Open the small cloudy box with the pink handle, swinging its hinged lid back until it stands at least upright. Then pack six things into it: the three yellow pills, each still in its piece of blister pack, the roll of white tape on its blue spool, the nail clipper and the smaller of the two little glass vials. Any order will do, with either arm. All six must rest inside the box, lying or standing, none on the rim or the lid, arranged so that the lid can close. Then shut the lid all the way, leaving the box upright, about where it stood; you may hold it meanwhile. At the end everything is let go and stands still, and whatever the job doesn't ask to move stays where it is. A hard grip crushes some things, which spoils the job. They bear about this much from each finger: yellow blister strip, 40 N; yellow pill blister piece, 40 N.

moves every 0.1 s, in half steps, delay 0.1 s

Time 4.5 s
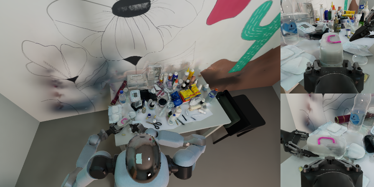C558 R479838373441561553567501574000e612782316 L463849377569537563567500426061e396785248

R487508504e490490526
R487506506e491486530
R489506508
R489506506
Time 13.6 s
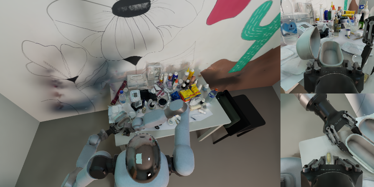C558 R467848353454589504508500600020e573729361 L463849377569537562567500426061e396785248

R500516498500494498500
R499512496500496498500
R502512498
R502516498e506520497
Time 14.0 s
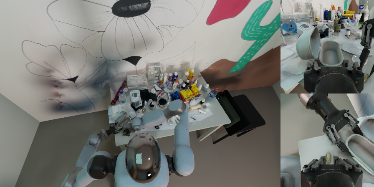C558 R466850353454589503505500600020e572729361 L463849377569537562567500426061e396785248

R501514496e506520497
R501512496
R502512500
R500510500
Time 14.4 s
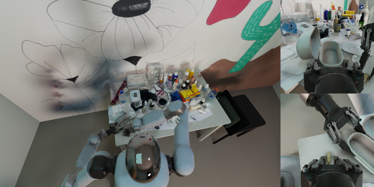C558 R466852353454589503505500600020e573732361 L463849377569537562567500426061e396785248

R501512496
R499514496
R501514496
R500500500500500500500
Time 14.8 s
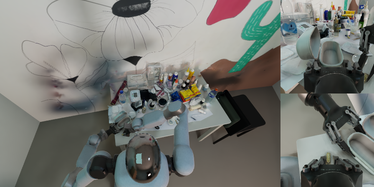C558 R465853353453588503505500600020e572733361 L463849377569537562567500426061e396785248

R500500500
hold
hold
R500502498500500500485
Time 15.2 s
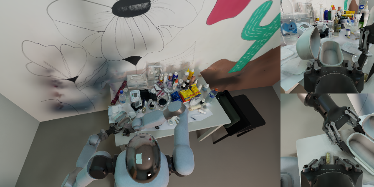C558 R465853354453588503505500600020e572733361 L463849377569537562567500426061e396785248

R500506498500500500485
R500506500500500500490
R500504500
R502504498
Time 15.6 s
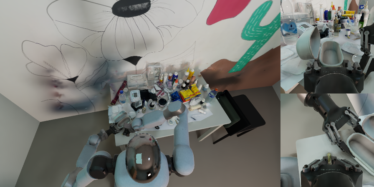C558 R465853354453588503505500600009e572733361 L463849377569537562567500426061e396785248

R502504498
R502504498
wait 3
R502490500
R502476500
R520454511500510500500
R537440526500522500500
R537446541500530500500
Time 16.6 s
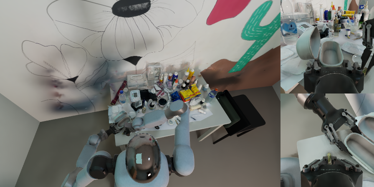C558 R466850354453588504508500600009e574731361 L463849377569537562567500426061e396785248

R522454547500532502500
R509462553500534502500
R503468556500536500500
R495476556500536500500e490490504
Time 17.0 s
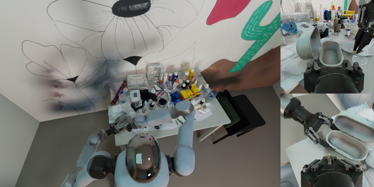C558 R472840365456589516534500594009e583729359 L463849377569537562567500426061e396785248

R493482556500534500500e483492505
R492490562502534500500
R492496564502536500500
R491514556500534500500
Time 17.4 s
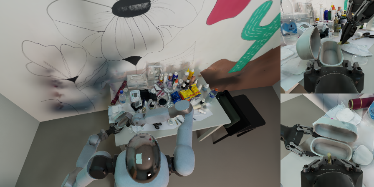C558 R472838377463589527557500582009e581730360 L463849377569537562567500426061e396785248

R490524550500530502500
R495520533500518502500
R497524517500512500500
R498526512500510500500
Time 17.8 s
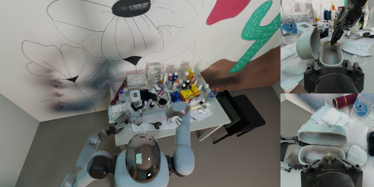C558 R471842385467589533570500572009e577735360 L463849377569537562567500426061e396785248

R497528507500508500500e495540495
R501524508500508500500e501538494
R498516502498506500500
R501512504
